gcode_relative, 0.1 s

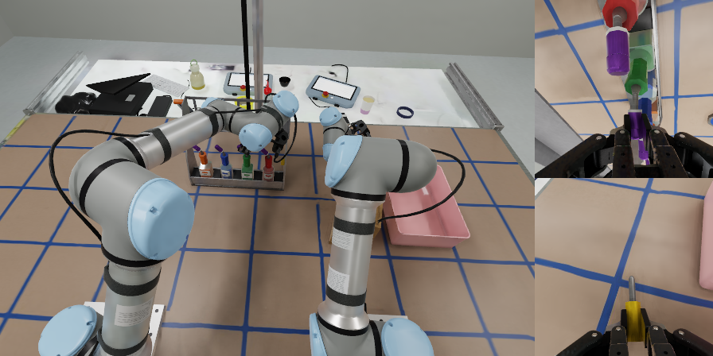R 756 -437 46, 16 -55 -82, -96 -28 0, 18. L 623 47 209, 25 47 -85, -96 24 -15, 16. Camera -110 -63 949, 63 1 -78, 4 -100 1

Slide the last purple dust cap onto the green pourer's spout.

T1 G91 G1 X0.0 Y0.0 Z0.0 A0.0 B0.0 C0.0 S0.0
T2 G91 G1 X0.0 Y-0.5 Z-0.7 A0.0 B0.0 C0.0 S0.2
